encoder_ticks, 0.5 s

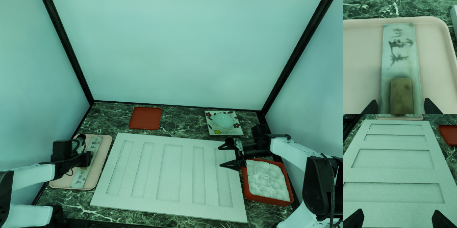R joints 6 97 61 -44 -62 -80, 302 -228 143, 2 88 -47, 100 -1 1, 80. L joints 6 76 21 8 3 5, 311 421 43, 69 1 -73, 1 -100 -1, 56. Camera -111 -31 817, 69 5 -72, 8 -100 1
2119,3157,2741,1550,1348,1136,80,2116,2909,2284,2143,2087,2100,56

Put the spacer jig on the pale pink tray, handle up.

2119,3157,2741,1550,1348,1136,80,2119,2724,2407,1856,2088,2102,56
